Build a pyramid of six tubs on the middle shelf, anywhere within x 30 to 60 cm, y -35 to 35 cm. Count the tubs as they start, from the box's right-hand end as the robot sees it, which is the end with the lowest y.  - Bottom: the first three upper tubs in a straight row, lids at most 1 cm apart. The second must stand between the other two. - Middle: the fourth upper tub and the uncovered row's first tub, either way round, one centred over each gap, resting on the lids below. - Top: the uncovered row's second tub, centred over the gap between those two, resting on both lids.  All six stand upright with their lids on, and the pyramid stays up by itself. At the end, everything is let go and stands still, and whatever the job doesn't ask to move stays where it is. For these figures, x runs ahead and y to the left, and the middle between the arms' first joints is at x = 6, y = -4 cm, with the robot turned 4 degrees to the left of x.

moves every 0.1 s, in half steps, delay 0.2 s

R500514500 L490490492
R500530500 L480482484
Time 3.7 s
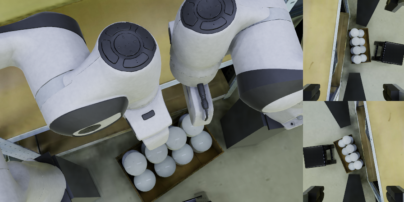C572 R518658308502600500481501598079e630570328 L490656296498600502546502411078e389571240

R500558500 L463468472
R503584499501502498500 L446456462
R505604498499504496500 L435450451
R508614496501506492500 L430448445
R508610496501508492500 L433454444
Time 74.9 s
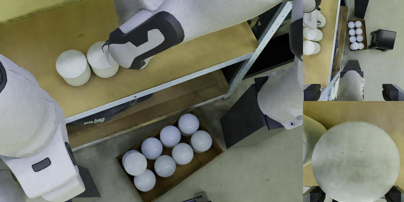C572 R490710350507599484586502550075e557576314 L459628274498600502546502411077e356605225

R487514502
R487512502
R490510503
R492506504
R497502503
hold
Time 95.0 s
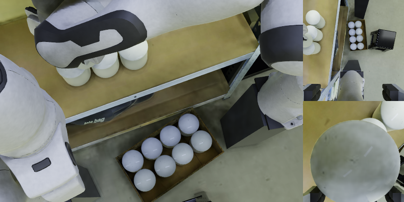C572 R444686340493599484590499456075e549582314 L459628274498600502546502411077e356605225

R511516500
R511512500
R511508500
R511504500
R511502500
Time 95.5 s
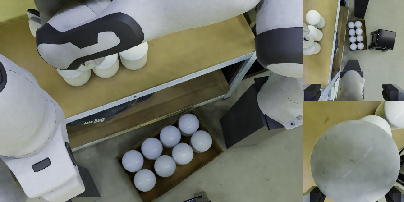C572 R444689341492598484590500456075e547583314 L459628274498600502546502411077e356605225

R511502500
R509502499
R509500499
R509500499
R509500499
R507500498
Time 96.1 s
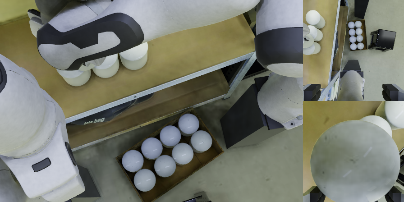C572 R444689341492598484590500456075e547583314 L459628274498600502546502411077e356605225

R507500498
R505500498
hold
hold
hold
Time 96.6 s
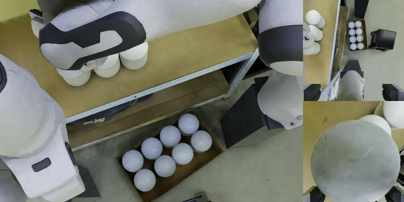C572 R445689341492598484590500456075e548582314 L459628274498600502546502411077e356605225

hold
hold
R497500501501500498514
hold
hold
R498500499
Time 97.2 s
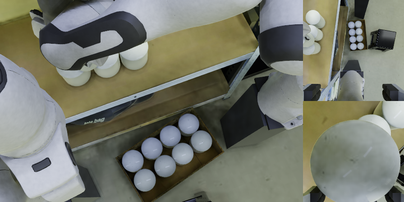C572 R445689340492598483590500456076e548582314 L459628274498600502546502411077e356605225

R494492494
R492484487
R497472467499496502500
R502462448499492504500
R518480432498486506500
R538504429499482508500
R546522438499482508500
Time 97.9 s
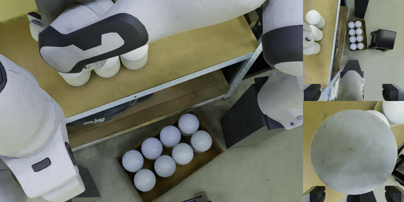C572 R445688337491598482591501458076e549581314 L459628274498600502546502411077e356605225

R554540445501482509500
R552548449499484510500
R553552447498484512500
R540538459497488509500
R542538460497488509500
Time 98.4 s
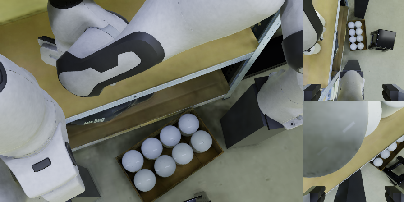C572 R453694325490598481595503468076e553579312 L459628274498600502546502411077e356605225

R543538458497490509500
R546546453497488509500
R539534461499492508500
R541538462500494506482
R541540462498494506482
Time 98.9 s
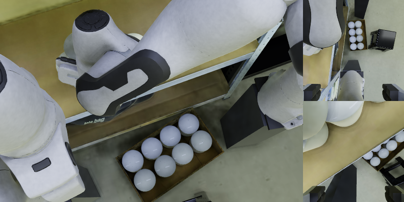C572 R461704317489597478597506475076e553579310 L459628274498600502546502411077e356605225

R548548455498494506491
R535540466499496504511
R539544469
R540548470
R547558464502500501500
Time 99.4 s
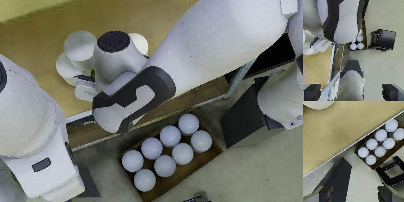C572 R471712309488596476597506478058e553580308 L459628274498600502546502411077e356605225

R536548470
R538552471503502499500
R540554472501504496500
R547560468501506496500
R536550477
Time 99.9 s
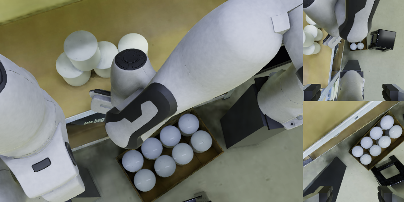C572 R480721303490596476597505478058e552581306 L459628274498600502546502411077e356605225

R537554479501506496500
R539560480502508494500
R545568480500510494500
R533558484502506494500
R533564491500506494500
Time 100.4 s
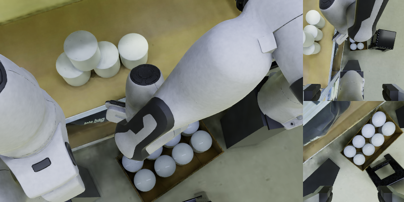C572 R490730298493597475597500474058e548585303 L459628274498600502546502411077e356605225

R534570495498508493500
R536580496496510492500
R522568497498508493500
R517574500498508493500
R515580501496508494500e443566505
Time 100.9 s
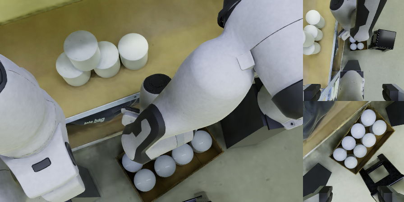C572 R501741296498597474595494470058e543590301 L459628274498600502546502411077e356605225

R520590503494508494500e440574508
R511578504495506496500
R510584508495508496500
R510588508495510496500
R517594506493510495500
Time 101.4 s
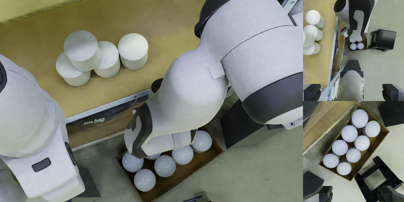C572 R509753298503596473593488466058e536599301 L459628274498600502546502411077e356605225

R509580503492508497500
R513584505492510497500
R515588505492512499500
R519596507493514502500
R510580508495510502500
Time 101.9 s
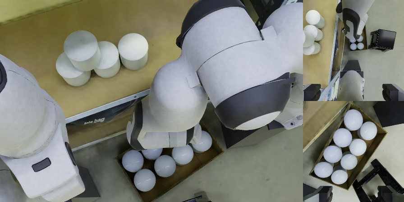C572 R516765300506596471590483461058e529609301 L459628274498600502546502411077e356605225

R514584509497512503521
R519586507498514506521
R525592507497516508512
R517578506500512506500
R521582505502514507500
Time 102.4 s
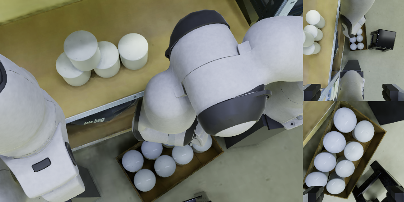C572 R523777301504595469586481453080e525620301 L459628274498600502546502411077e356605225

R525584500505516510500
R532590499507518511500
R522576497506512508500
R524582498507512509500
R522586497509514512500
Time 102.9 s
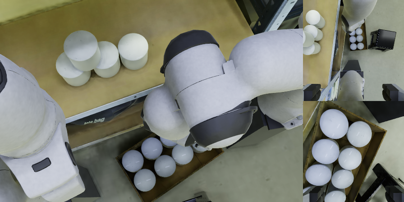C572 R533789302499595470580483443077e523632297 L459628274498600502546502411077e356605225

R528592499510516514500
R519580500507512511500
R516588502507510511500
R510594501507510511500
R508600501508510513500e532600452
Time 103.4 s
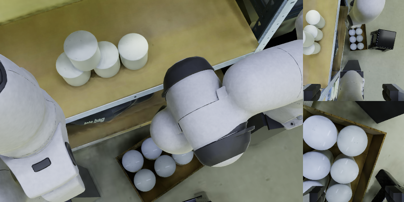C572 R542800301494597475575488434077e525644290 L459628274498600502546502411077e356605225

R501584503507506511500e531584456
R497582503505502510500
R489576502504500508500
R480570502501502509500
R478566503501502509500
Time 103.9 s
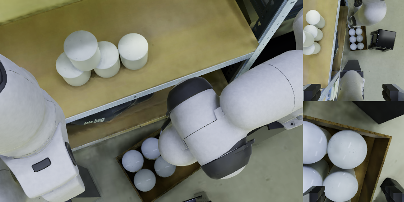C572 R548812301490597479571492430077e528656285 L459628274498600502546502411077e356605225

R480556503502502507500
R480550502500502506500
R478544501500502506500e525542477
R478542501500502506500e525540477
R478540501500502506500
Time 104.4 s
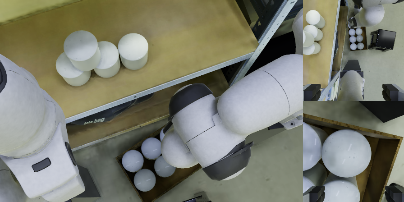C572 R548819301489597479571493430077e529664285 L459628274498600502546502411077e356605225

R479540499500502506500
R479538499500502506500
R478532501
R478526501
R478522501
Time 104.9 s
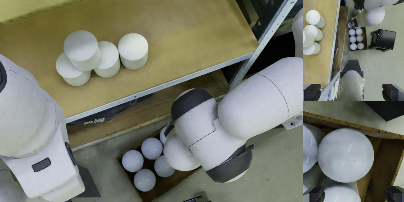C572 R548823301489597480571493430077e531667284 L459628274498600502546502411077e356605225

R477520500
R477518500
R478518501
R483516500
R489512500
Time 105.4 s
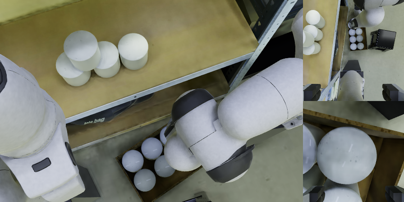C572 R547824301488597480570494429077e532669284 L459628274498600502546502411077e356605225

R496506501
hold
hold
hold
hold
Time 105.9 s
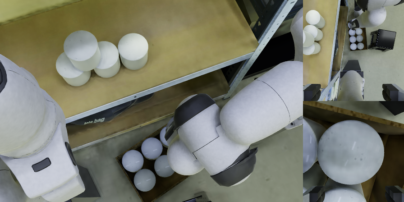C572 R545826301486597480570495429077e533670282 L459628274498600502546502411077e356605225

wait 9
R501496498
R501496496
R501496496
R503498497
hold
hold
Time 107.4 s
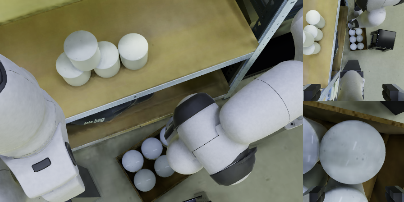C572 R545826301486597480570495429077e533670282 L459628274498600502546502411077e356605225

hold
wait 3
R498500499500498500480
R500500500500498500480
R500500500500498500491
R500500500500498500510
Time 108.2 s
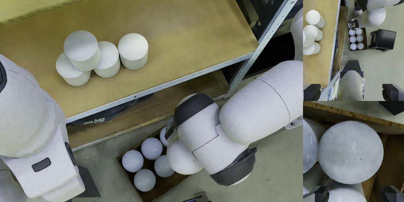C572 R545826301486597480570495429056e533670282 L459628274498600502546502411077e356605225

hold
hold
hold
R500500500500500500522
R500500500500500500522
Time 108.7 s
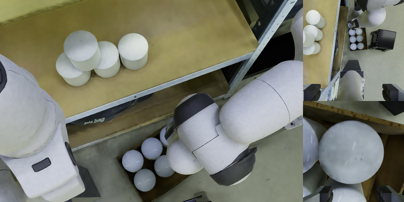C572 R545826301486597480571495429056e533670282 L459628274498600502546502411077e356605225

R500500500500500500514
hold
hold
hold
R496506501503500497500
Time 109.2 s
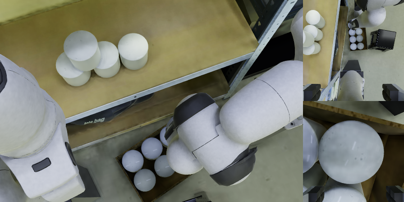C572 R545826301486597480571495429078e533670282 L459628274498600502546502411077e356605225

R493510502508500496500
R493520502511500493500
R495528502513502492500
R497530501513502492500e529534478
R502536501513502494500e535540474
R506540502511502493500
R505540504510502495500
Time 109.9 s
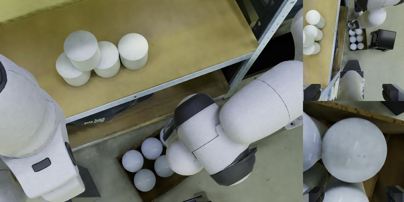C572 R544827301488598483571496430078e533671282 L459628274498600502546502411077e356605225

R504538506510504495500
R502534507510504497500e540540472
R499530508510504497500e539536469
R499526508507504498500
R500524506507502498500
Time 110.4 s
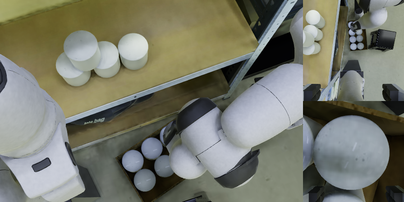C572 R545830300490598484571496430078e536674281 L459628274498600502546502411077e356605225

R498520506507502498500
R497518508507504498500
R497518509507504498500
R497516509507504498500
R498516506507502498500
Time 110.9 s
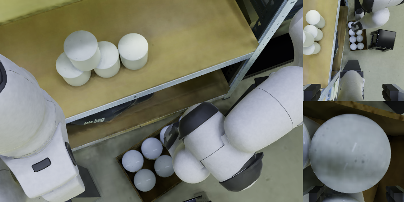C572 R545831300490598485571497430078e538676279 L459628274498600502546502411077e356605225

R501512503
R502508501
hold
hold
R497496503
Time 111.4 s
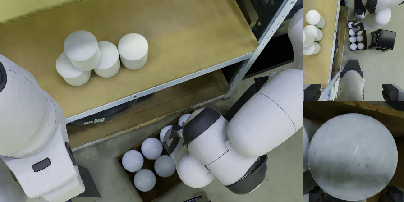C572 R545833301491599488571498429078e540678277 L459628274498600502546502411077e356605225

R497496501
R498496499
R500496500
R501496498
R501496498
R501496498
R501496498
R501496498
R501496498
R501496498
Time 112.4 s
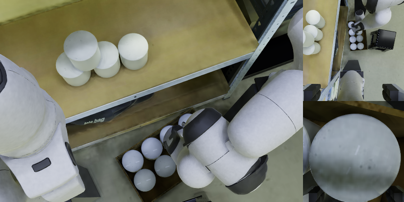C572 R545834302490599489570499429078e541678277 L459628274498600502546502411077e356605225

R501496496
R501496496
R503496499
R502496501
hold
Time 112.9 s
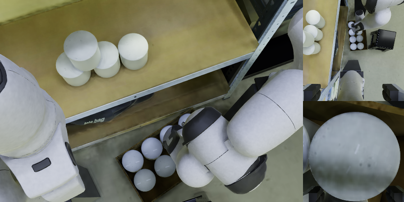C572 R544833301490599488570498428078e540678277 L459628274498600502546502411077e356605225

hold
R505500504
R508500507
R511502510
R511502510
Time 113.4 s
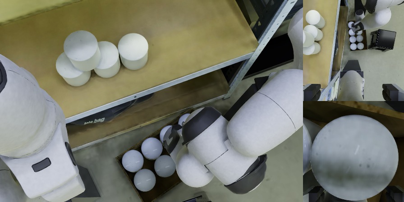C572 R545833302491599489570499429078e540678277 L459628274498600502546502411077e356605225

R506502506
R503504503e507504492
Re509504493
hold
hold
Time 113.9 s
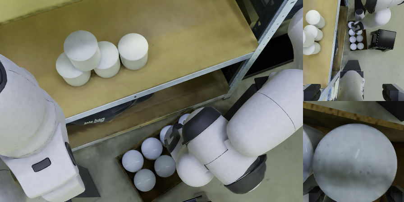C572 R546833303491599489570498429078e540678277 L459628274498600502546502411077e356605225

hold
hold
hold
hold
hold
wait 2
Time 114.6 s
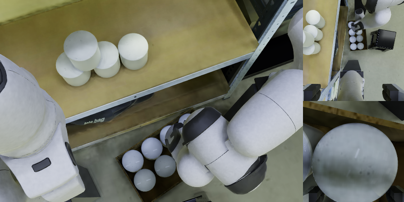C572 R546833303490599488571498429078e540678277 L459628274498600502546502411077e356605225

hold
hold
hold
hold
R499502502500500500482
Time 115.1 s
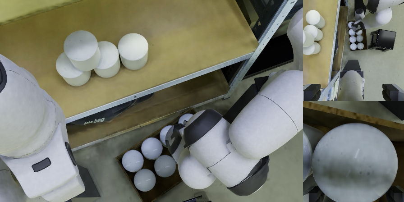C572 R546833303490599488570498429078e541678276 L459628274498600502546502411077e356605225

R500502500500500500482
R500502500500500500484
R500502500500500500484
R500502500500500500484
hold
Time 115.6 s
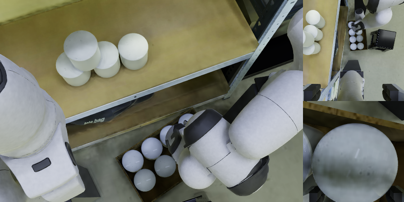C572 R546833303490599488570498429077e541678276 L459628274498600502546502411077e356605225

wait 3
R499492497
R500480494
R500462489
R500442487
R502424484500496500490
R502410482500494500490e502414454
R502402482500490500490e508408448
R502398482499488502490
R502398484499484502490
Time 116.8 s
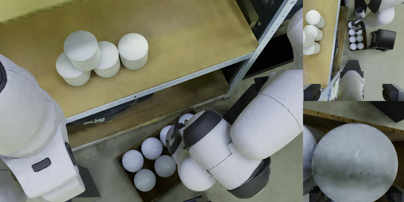C572 R547828302490599489570499429077e541673274 L459628274498600502546502411077e356605225

R503396486499482502490
R505394493499476502490
R506392496499470502490e531404447
R508394501499460502490e541406445
R511396504501454503490
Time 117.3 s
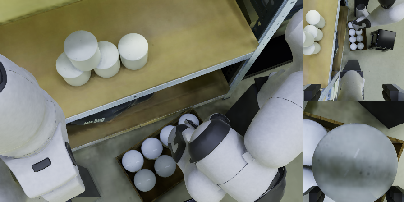C572 R547815301490599489576501435077e544662266 L459628274498600502546502411077e356605225

R515402505501446503490
R516406508501442503490
R516412510499440502490
R512418513499440504490
R511422512499440504490e548442466
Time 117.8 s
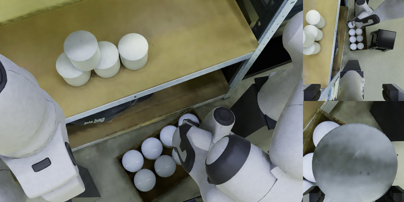C572 R547803304490599489591505458077e551653257 L459628274498600502546502411077e356605225

R511424512499440504490e549446469
R511424512499440502490
R509424510497440501490
R506420508497440501490
R504416508497440501490
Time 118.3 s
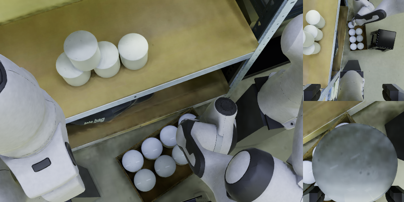C572 R547794307490599487599509491077e560648252 L459628274498600502546502411077e356605225

R500408506497440501490
R496402505496442501490
R487386500496442499490e519400500
R482374498494442498490
R470356489495446496490
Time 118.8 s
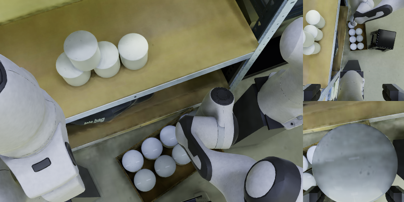C572 R543783310492598484596512526077e566642249 L459628274498600502546502411077e356605225

R463342485493450495490
R461336478494456494490
R463336474492462493490
R465338473493470491490e516314574
R464344475494474492490e515316588
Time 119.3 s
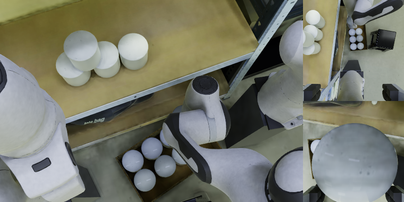C572 R530761309498598483583512554077e570624250 L459628274498600502546502411077e356605225

R460346475497482490490
R456348474497486490490
R454352475495488490490
R455358478495488490490
R449366482497490490490
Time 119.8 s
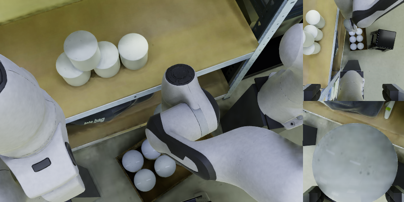C572 R516735305504598482573510567077e573600261 L459628274498600502546502411077e356605225

R443374486496492492490e526400600
R438380501495496490490e512420591
R437384516493498489490
R441390547493504489490
R447396572498508489490
